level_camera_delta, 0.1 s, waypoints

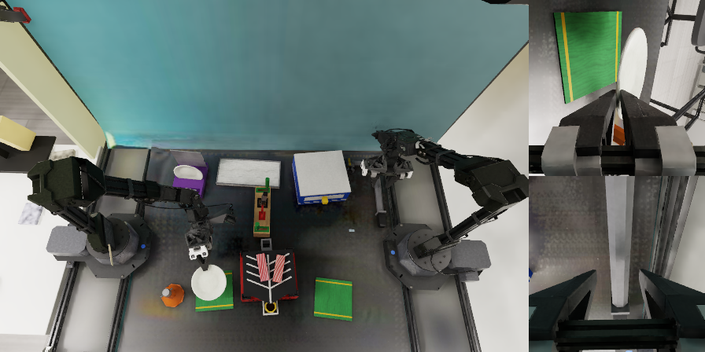R 400 980 453, -1 97 -25, 100 -1 -6, 39. L -161 939 175, 18 62 -76, 11 -78 -62, 2. Camera 1034, 1 90 44, 100 -1 0

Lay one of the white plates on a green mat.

R500500500500500499501 L504558482494496502498
